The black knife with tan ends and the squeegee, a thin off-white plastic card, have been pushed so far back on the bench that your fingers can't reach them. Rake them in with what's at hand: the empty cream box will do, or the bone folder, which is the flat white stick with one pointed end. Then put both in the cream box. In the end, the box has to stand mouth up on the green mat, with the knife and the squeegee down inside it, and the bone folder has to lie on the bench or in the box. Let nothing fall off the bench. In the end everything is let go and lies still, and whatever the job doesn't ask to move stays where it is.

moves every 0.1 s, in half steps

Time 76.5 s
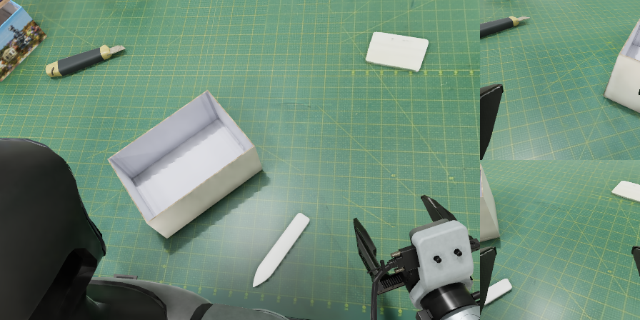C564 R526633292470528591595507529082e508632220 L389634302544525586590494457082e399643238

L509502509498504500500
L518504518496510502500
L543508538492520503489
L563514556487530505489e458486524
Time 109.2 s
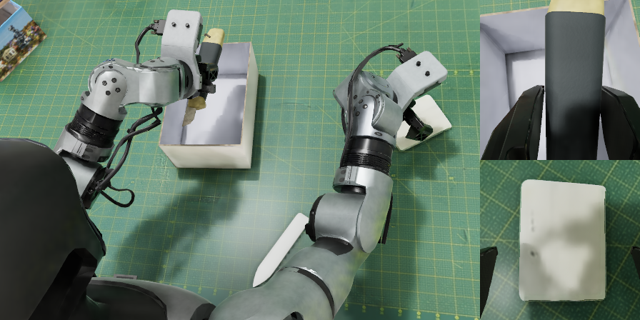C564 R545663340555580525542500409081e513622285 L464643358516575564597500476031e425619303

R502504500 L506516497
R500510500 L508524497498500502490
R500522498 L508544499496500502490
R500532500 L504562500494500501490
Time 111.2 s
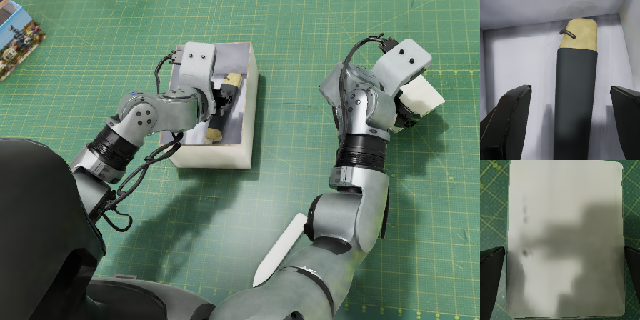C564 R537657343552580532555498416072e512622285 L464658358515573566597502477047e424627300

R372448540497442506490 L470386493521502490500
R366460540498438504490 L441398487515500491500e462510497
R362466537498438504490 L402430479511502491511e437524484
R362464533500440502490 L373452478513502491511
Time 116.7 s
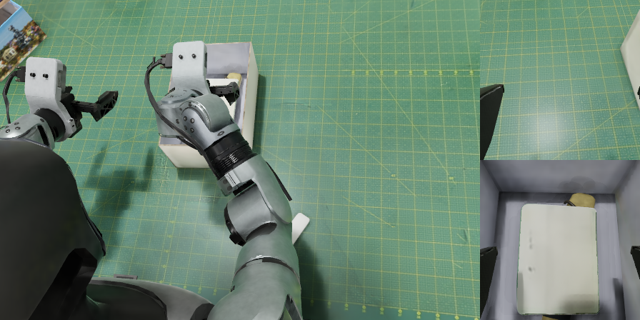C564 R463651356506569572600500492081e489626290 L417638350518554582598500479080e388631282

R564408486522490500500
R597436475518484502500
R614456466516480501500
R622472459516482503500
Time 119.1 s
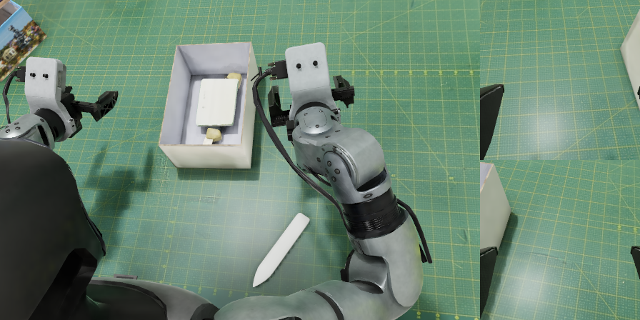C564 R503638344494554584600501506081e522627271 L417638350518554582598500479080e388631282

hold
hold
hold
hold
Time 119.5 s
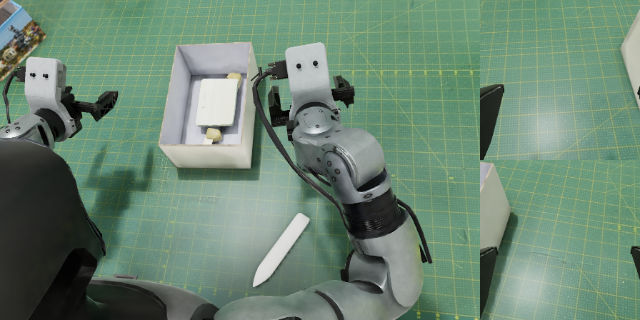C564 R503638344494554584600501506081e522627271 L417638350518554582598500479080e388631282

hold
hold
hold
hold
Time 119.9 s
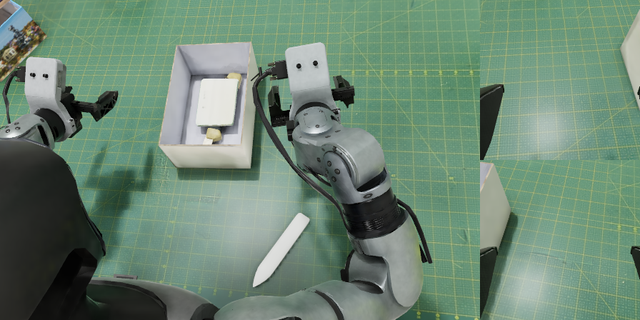C564 R503638344494554584600501506081e522627271 L417638350518554582598500479080e388631282

done
